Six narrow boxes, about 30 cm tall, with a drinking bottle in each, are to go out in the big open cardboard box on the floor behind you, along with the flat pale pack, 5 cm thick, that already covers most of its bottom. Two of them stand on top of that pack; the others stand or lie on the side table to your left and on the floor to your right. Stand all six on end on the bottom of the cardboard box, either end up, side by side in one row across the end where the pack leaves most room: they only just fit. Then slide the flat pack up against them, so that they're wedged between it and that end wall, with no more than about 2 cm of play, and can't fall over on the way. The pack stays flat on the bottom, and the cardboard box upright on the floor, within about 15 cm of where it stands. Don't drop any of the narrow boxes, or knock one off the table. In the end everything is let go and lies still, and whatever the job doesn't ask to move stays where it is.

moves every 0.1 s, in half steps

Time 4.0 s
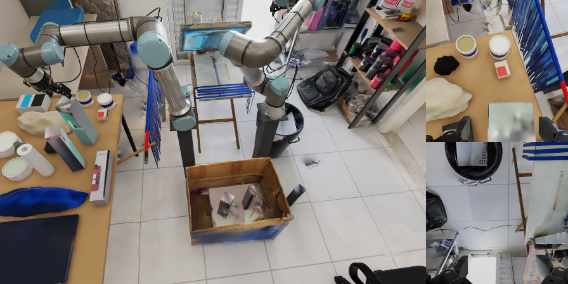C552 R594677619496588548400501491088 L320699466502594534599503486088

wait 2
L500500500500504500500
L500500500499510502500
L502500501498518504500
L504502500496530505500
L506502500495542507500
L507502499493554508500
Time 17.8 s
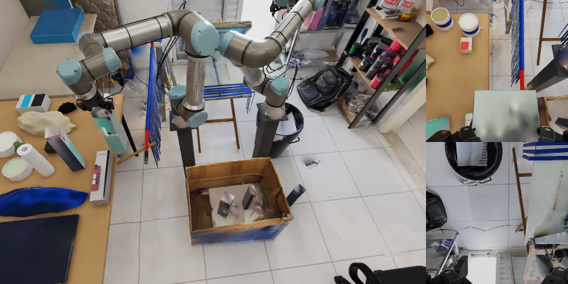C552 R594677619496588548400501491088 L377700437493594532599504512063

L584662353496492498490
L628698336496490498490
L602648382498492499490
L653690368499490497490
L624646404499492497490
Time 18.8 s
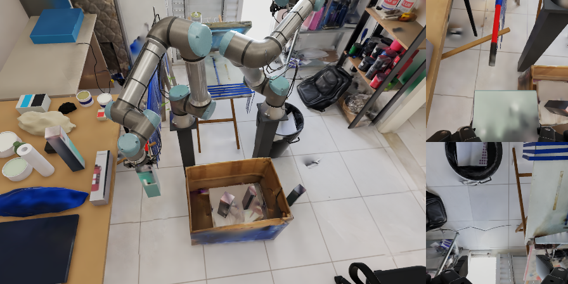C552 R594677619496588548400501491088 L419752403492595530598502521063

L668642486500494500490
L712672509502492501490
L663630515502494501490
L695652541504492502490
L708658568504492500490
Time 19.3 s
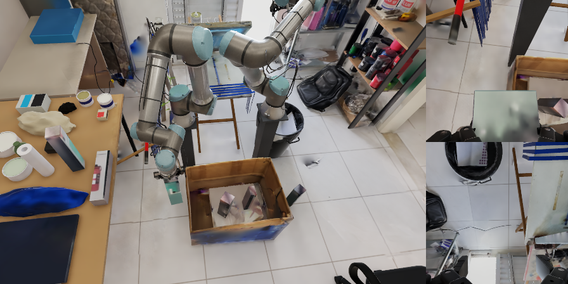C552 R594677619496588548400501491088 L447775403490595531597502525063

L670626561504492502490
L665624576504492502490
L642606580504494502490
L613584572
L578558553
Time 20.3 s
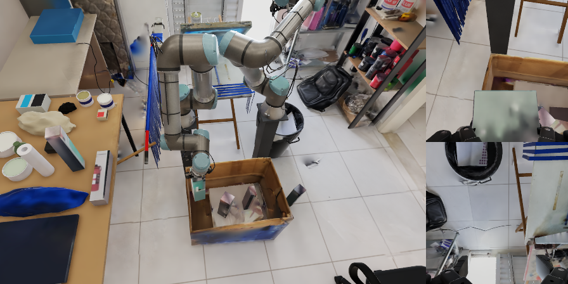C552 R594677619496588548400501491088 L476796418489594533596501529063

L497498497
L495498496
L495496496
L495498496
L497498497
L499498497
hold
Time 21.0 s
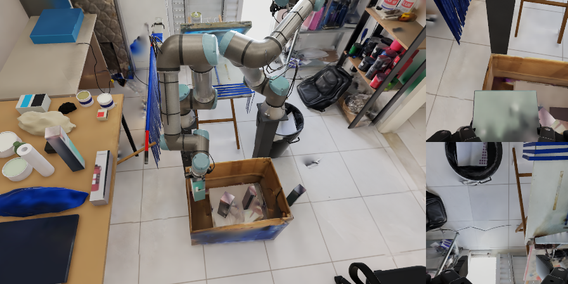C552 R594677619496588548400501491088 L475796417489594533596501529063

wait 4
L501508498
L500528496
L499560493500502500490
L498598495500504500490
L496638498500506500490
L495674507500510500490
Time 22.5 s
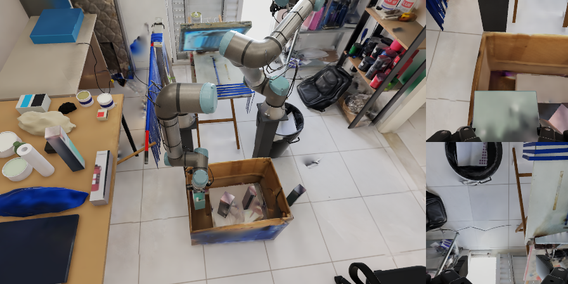C552 R594677619496588548400501491088 L474839422491594532598502522063

L498680594500510500490
L498670610500510500490
L500672627500512500490
L503664642500512500490
L504648644500512500490
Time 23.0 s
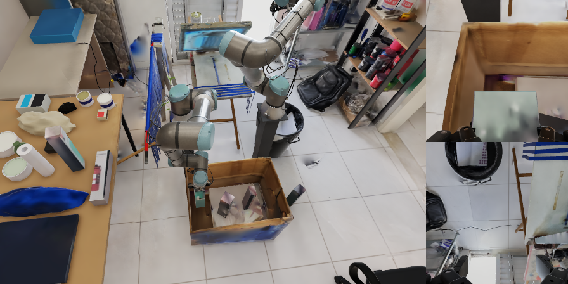C552 R594677619496588548400501491088 L474865437493594532599502517063

L505622636500510500490
L504596618500508500490
L503566592500506500490
L503542562
L502522538
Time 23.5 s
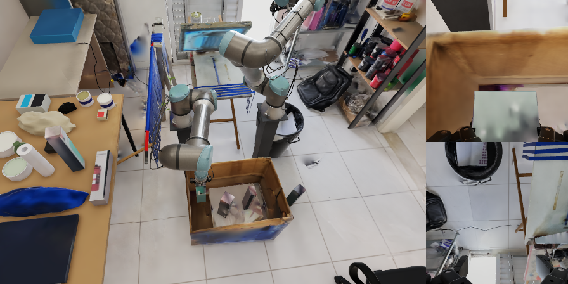C552 R594677619496588548400501491088 L475879453494595532599502513063

L502512522
L501506513
L501502509
L500500506
L500500506
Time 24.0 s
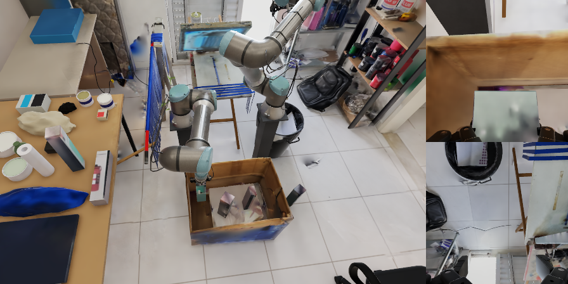C552 R594677619496588548400501491088 L475880454494595532599502513063

L500500504
hold
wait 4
L499510502
L498522506
L496534509
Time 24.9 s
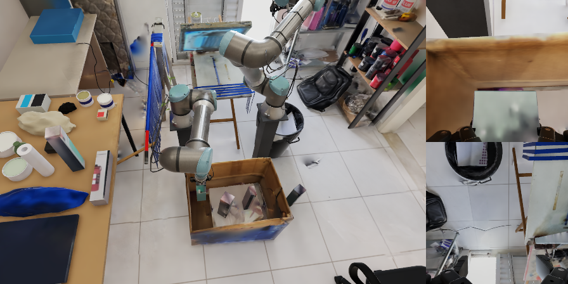C552 R594677619496588548400501491088 L475881456494594533599502512064

L496542509502500501490
L495546511
L495548511
L495548511
L495546513502500501490
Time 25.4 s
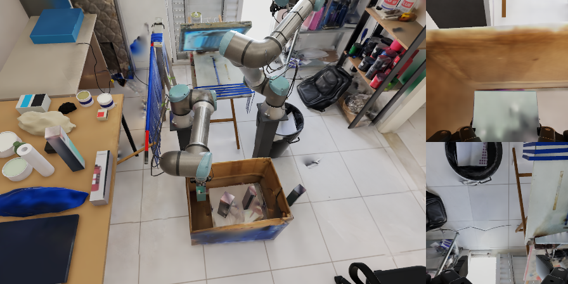C552 R594677619496588548400501491088 L474887458494594534599502512064

L495546517
L494544519
L494544521502500501490
L494544521
L493534517
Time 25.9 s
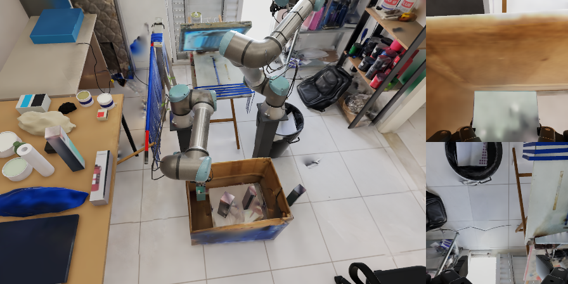C552 R594677619496588548400501491088 L474894461494594535599502512064

L494532521
L492528525
L490528529
L491524527
L494522521
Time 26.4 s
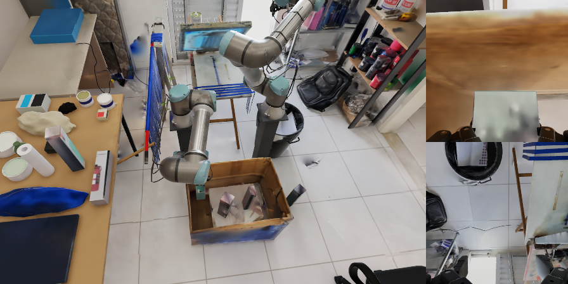C552 R594677619496588548400501491088 L473898465494593535599502512064

L494522515
L496522509
L496520505
L497516501500500500524
L498512499500500500524
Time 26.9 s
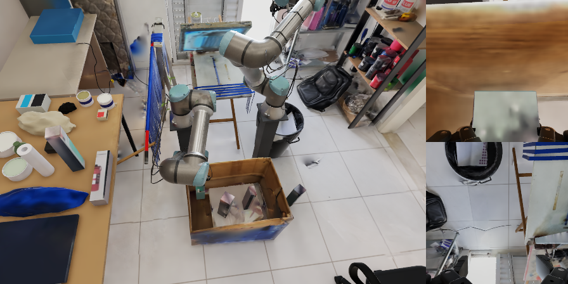C552 R594677619496588548400501491088 L472901466494593535599502512064

L499506497500500500524
L499504497500500500524
L499502497500500500524
L499502497500500500510
hold
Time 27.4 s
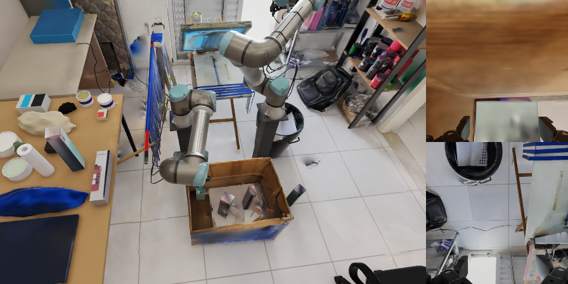C552 R594677619496588548400501491088 L472901466494593535599502512087

hold
hold
hold
hold
hold
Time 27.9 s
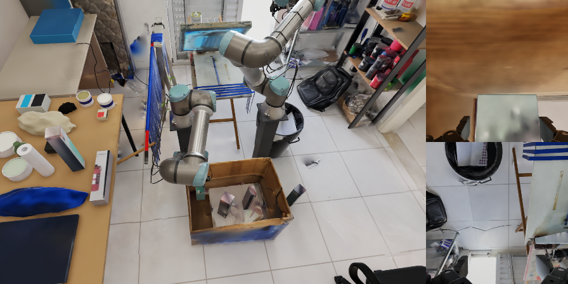C552 R594677619496588548400501491088 L472901466494593535599502512087

hold
L502488501
L503476499
L503464499
L503464497
L504460495
L506458496
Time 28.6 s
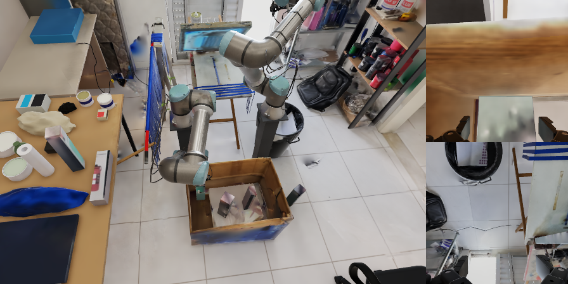C552 R594677619496588548400501491088 L472897466494593535599502512087

L507454494
L506460496
L512462492
L516464492
L522462488
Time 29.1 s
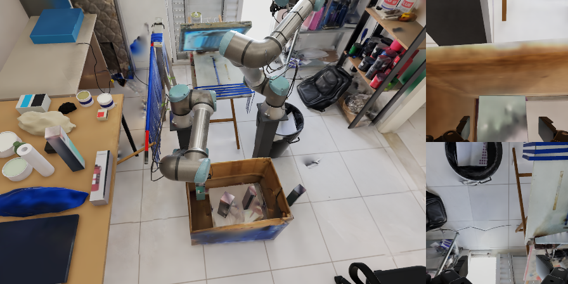C552 R594677619496588548400501491088 L473891465494593535599502512087

L520468489
L516476492
L510484496
L505492498
L503496499
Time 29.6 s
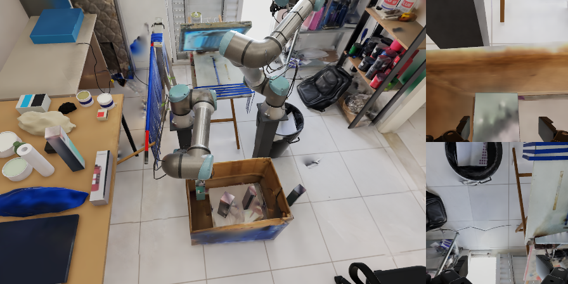C552 R594677619496588548400501491088 L475888464494593535599502512087

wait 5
L499480491499496497500
L499434470496486494500
L499372445492472488500
L497320434487462484500
L498296436485456483500
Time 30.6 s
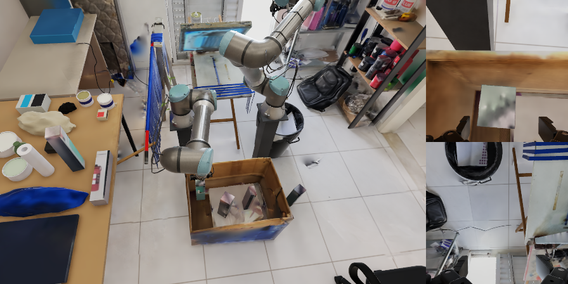C552 R594677619496588548400501491088 L476875458494595532598499521087

L498320452486462486500
L499370471489472489500
L500420485494482493500
L500458494497490497500
L500480496
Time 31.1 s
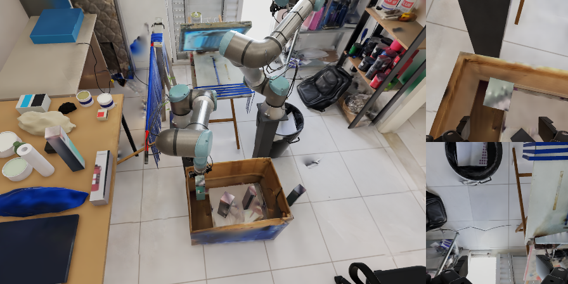C552 R594677619496588548400501491088 L476857454495596526594495535087

L498492499
L498496499
hold
hold
hold
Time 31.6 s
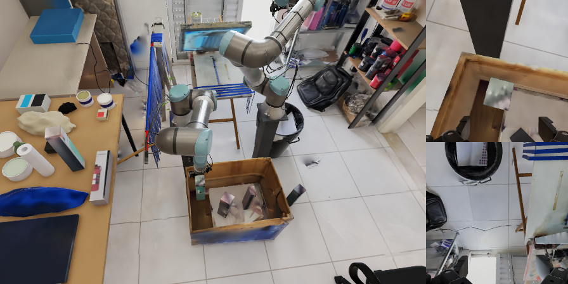C552 R594677619496588548400501491088 L475856453495596526593495536087

hold
L500500496
L495498481
L487494458499500497500
L476488426497498497500
L463478396493496495500
L447464366493494495500
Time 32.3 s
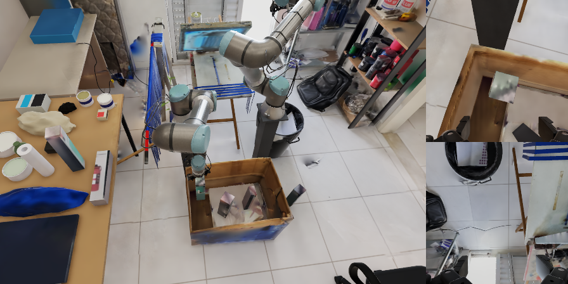C552 R594677619496588548400501491088 L473854446496597525593494536087

L430446339492494494500
L410424318490492494500
L388400305490492494500
L365372296488490493500
L389394342492492494500
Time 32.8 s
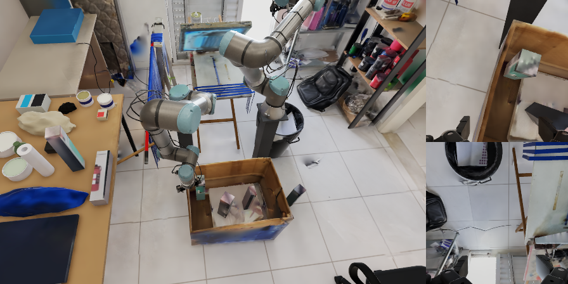C552 R594677619496588548400501491088 L459843420498598521591493540087

L373370345491492496500
L356342350489492495500
L383368385491492496500
L361334385490492498500
L345300393490490498500
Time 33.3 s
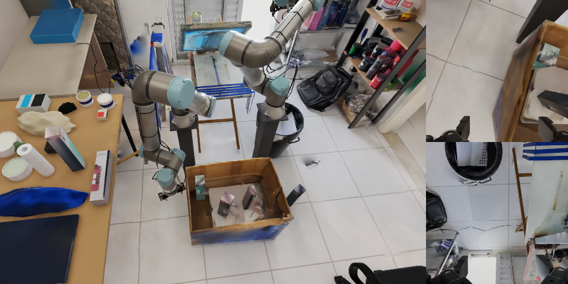C552 R594677619496588548400501491088 L440822399500599516589493545087

L374334418492492499500
L355298428491492501500
L345268445489490500500
L375310462491492501500
L366278478491492501500
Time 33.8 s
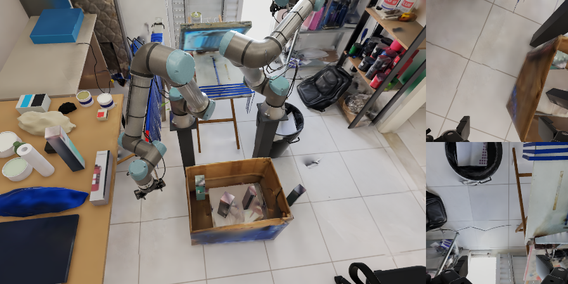C552 R594677619496588548400501491088 L418792389499599511587495549087

L367258497491492501500
L397302503493494501500
L396280522492492503500
L403266540492492503500
L427314537494492504500
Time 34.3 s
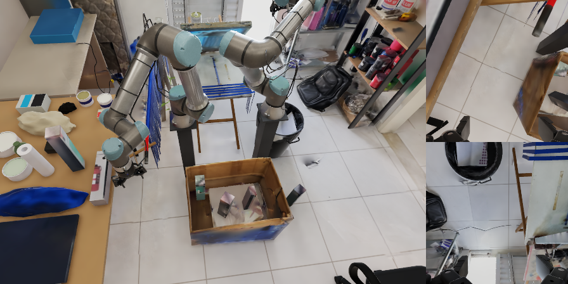C552 R594677619496588548400501491088 L401760390498600507585498552087

L430300554494492504500
L440298566494492504500
L449294578494492504500
L460300583494494504500
L471320581494494504500
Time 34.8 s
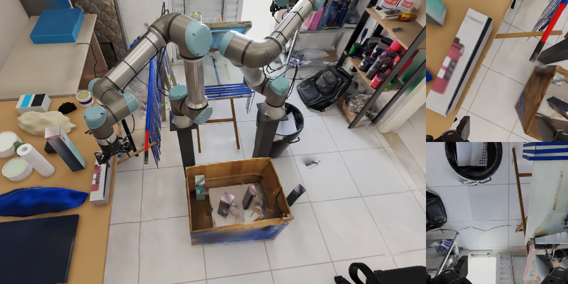C552 R594677619496588548400501491088 L392730400496600505583501556087

L484354571497496503500
L491392553
L496430535
L499460519
L499478508
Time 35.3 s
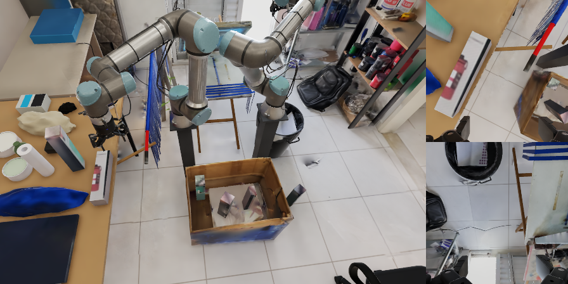C552 R594677619496588548400501491088 L391715408495600503582502557087

L498488504
L500494500
L498496499
hold
hold
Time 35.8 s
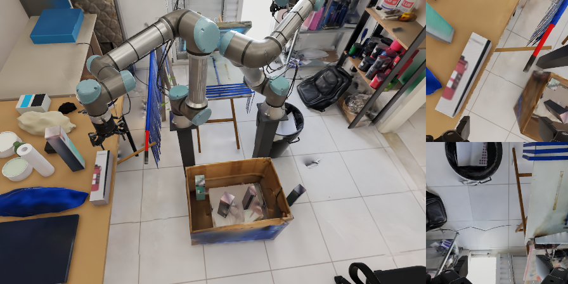C552 R594677619496588548400501491088 L391714408495600503582502557087

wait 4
L484496498
L435482495498508499500
L364464494497516501500
L287448504499526502500
L221438522499534502500
L266450523499530502500
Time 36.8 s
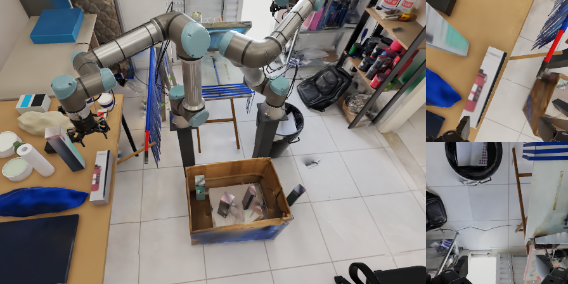C552 R594677619496588548400501491088 L368708408494600503587503549087

L243452546499532502500
L242458565499532502500
L297470557499526502500
L307474566500524500500
L351482558500520500500
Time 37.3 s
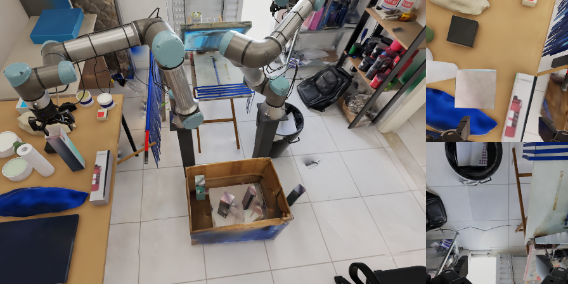C552 R594677619496588548400501491088 L334702415494600503593504535087

L396488544500514500500
L434494529500508500500
L465498516
L484500508
L492500503
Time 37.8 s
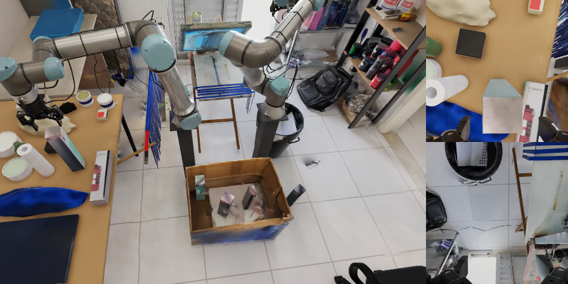C552 R594677619496588548400501491088 L324701420494600504595505531087

hold
hold
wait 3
L503512499
L501524498
L501536498
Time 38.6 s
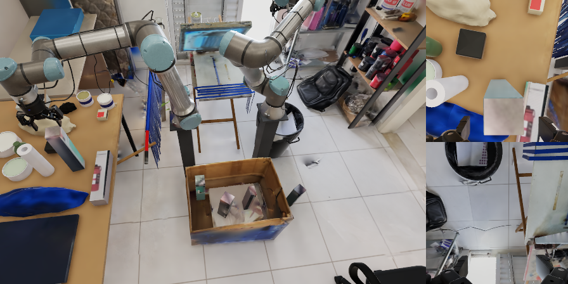C552 R594677619496588548400501491088 L323702420494600504595504531087

L501538498
L501542498
L500546500
L500548500
L500544500
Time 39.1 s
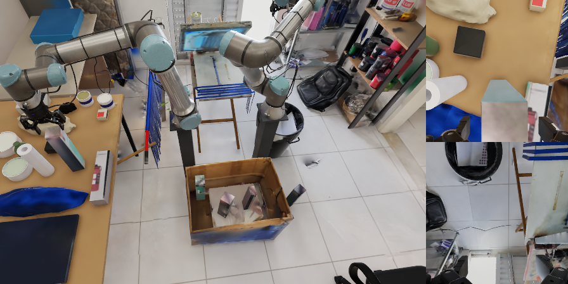C552 R594677619496588548400501491088 L323708420494600504595505531087

L499542502
L499540502
L499538502
L499536502
L499534502
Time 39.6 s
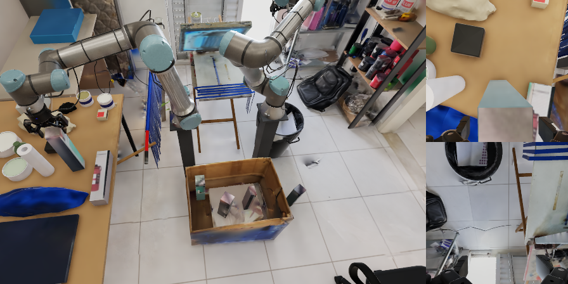C552 R594677619496588548400501491088 L323714420494600504595505531087

L499528502
L500520500500500500460
L500512500500500500460
L500508500500500500460
L500504500
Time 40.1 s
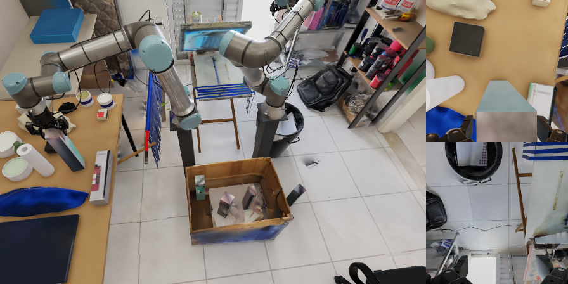C552 R594677619496588548400501491088 L323716420494600504595505531072

L500504500500500500460
L500502500500500500460
L502504501500500500460
L502504501501500498460
L502504501501500498460
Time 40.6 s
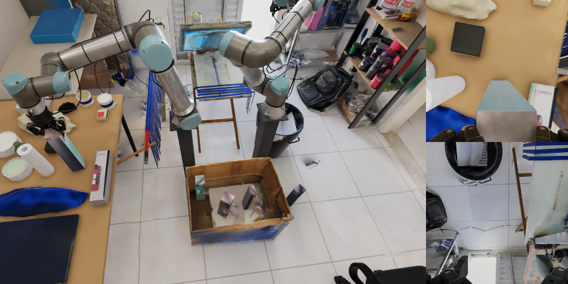C552 R594677619496588548400501491088 L322716420493600503595505531055

L502504501501500498460
L502504501
L502504501
L502504501
L502504501
L502492501
L502480501
L502476501
L500464500
L500456500
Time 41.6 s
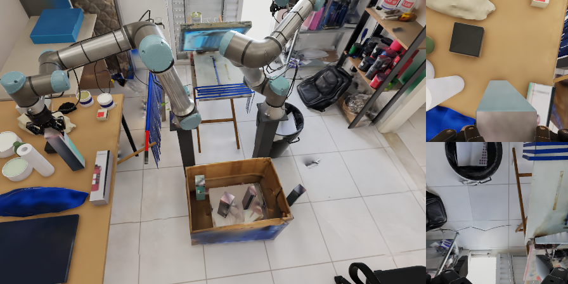C552 R594677619496588548400501491088 L323714420495600504595504531055

L500460500
L500466500
L500476500
L500484500
L500488500
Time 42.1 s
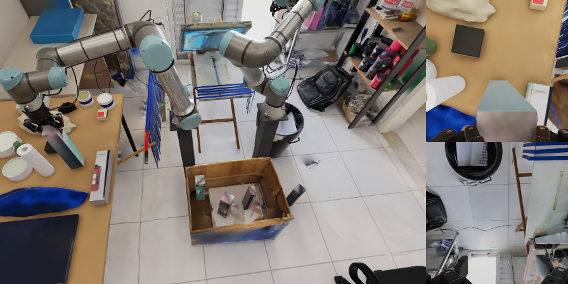C552 R594677619496588548400501491088 L323711420495600504595504531055

L500492500
L500494500
L500496500
hold
hold
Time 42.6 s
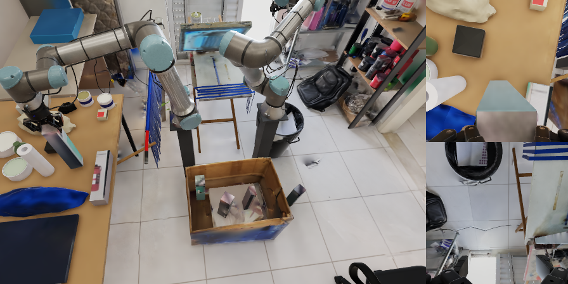C552 R594677619496588548400501491088 L323710420494600504595504531055

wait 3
L562460476500494500490
L703374438500478500490
L700376439500478500490
L674396450500482500490
L759360459500474500490
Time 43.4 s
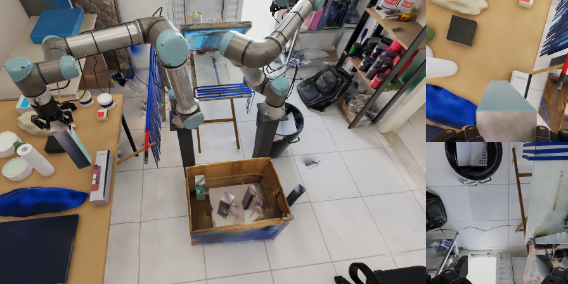C552 R594677619496588548400501491088 L343696413494600503592505538055

L705392474501478498490
L733384485501476498490
L673418495501482498490
L618446501500488500490
L568470502500494500490
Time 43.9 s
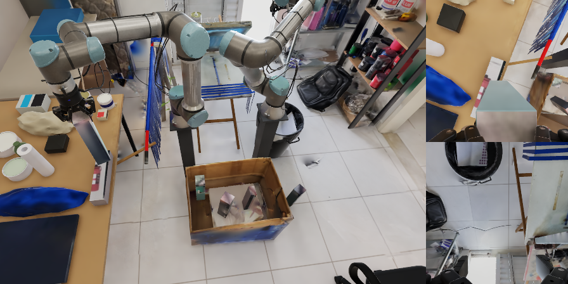C552 R594677619496588548400501491088 L371681411494600502588505548055

L536486502
L517496501
L508500501
L504502500
hold
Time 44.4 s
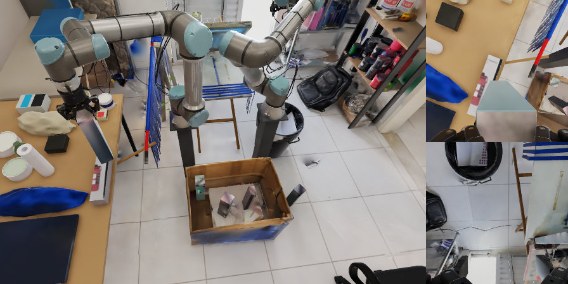C552 R594677619496588548400501491088 L375680411494600502587505548055

hold
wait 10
L503508493
L511532472
L529570440501504498490
L554618405501506498490
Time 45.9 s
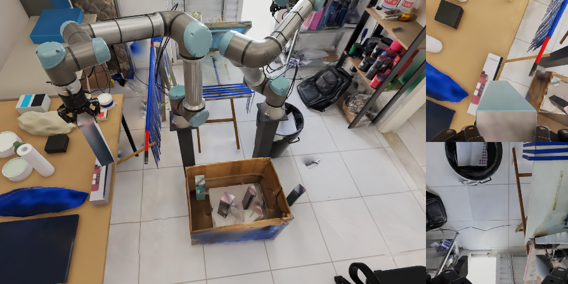C552 R594677619496588548400501491088 L376683408494600502588505548055

L586668373499510497490
L626714351500514496490
L611680381501512498490
L649708379502514496490
L617654416501510498490
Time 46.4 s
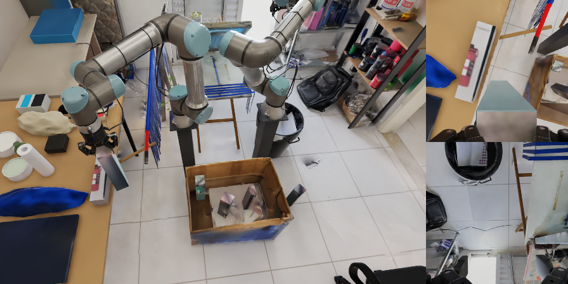C552 R594677619496588548400501491088 L391710388495600502590503543055

L659692414501512498490
L626646439501510498490
L675690442501512498490
L640646460503510499490
L690688470503512499490
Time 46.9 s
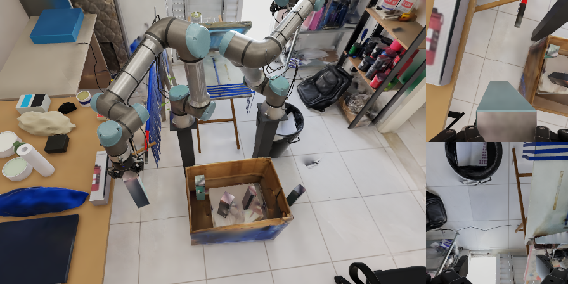C552 R594677619496588548400501491088 L412735378496600503593503537055

L649644483503510499490
L696680502503512499490
L652638508503510499490
L691668530503512499490
L716684558502514501490
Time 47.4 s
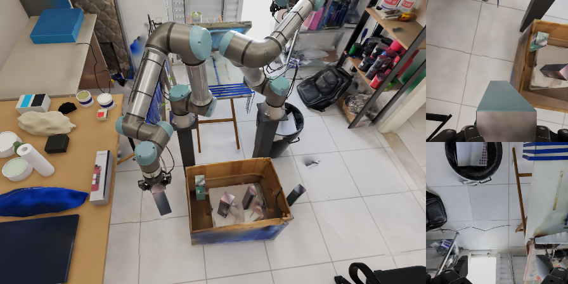C552 R594677619496588548400501491088 L438759377496600504595502532055

L679650554502510501490
L691656578502512501490
L683648597504512502490
L674640608504512502490
L653622608504510502490
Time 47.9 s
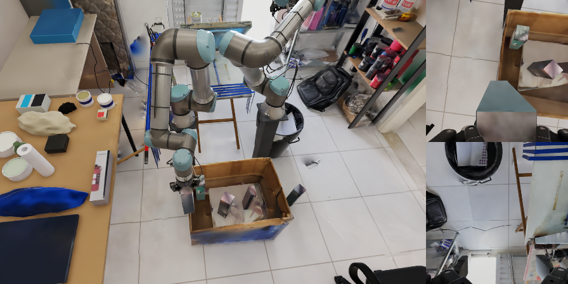C552 R594677619496588548400501491088 L466782389496600506597502526055

L616592591502508501490
L575560565
L543534542
L523518522
L512510513
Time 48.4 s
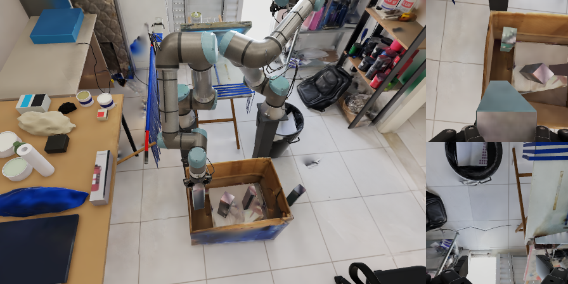C552 R594677619496588548400501491088 L478791398496600506597503523055

L506506507
L504504506
L503502503
hold
hold
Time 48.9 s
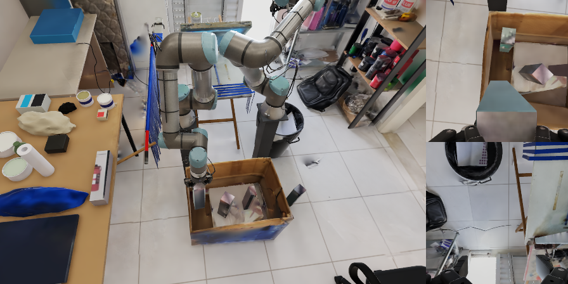C552 R594677619496588548400501491088 L478792398496600506597502523055

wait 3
L498506499
L498526495
L497558490
L496596488500502500490
L496634490500504500490
L496670498500506500490
